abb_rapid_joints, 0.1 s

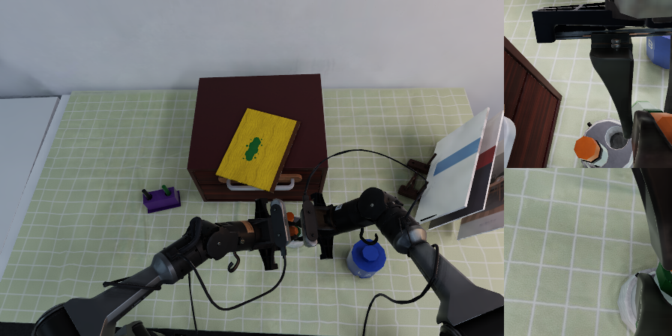R joints 23 89 -61 47 56 -105, 258 -40 165, 1 63 -78, 99 13 11, 24. L joints -45 82 -59 -35 29 65, 245 -20 210, 31 -69 -65, -95 -18 -26, 21. Camera 3 -11 945, 47 10 -88, 7 -99 -8
T_ROB_R: MoveAbsJ [23.0,88.6,-61.0,47.5,56.4,-104.5], vmax, fine, tool0;
T_ROB_R: g_MoveTo 23.8;
T_ROB_L: MoveAbsJ [-44.7,81.6,-58.7,-34.8,28.7,64.7], vmax, fine, tool0;
T_ROB_L: g_MoveTo 21.1;

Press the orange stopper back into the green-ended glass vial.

T_ROB_R: MoveAbsJ [23.3,88.1,-60.9,48.6,56.0,-104.6], vmax, fine, tool0;
T_ROB_R: g_MoveTo 0.0;
T_ROB_L: MoveAbsJ [-40.4,84.6,-61.4,-42.3,37.6,71.6], vmax, fine, tool0;
T_ROB_L: g_MoveTo 0.0;
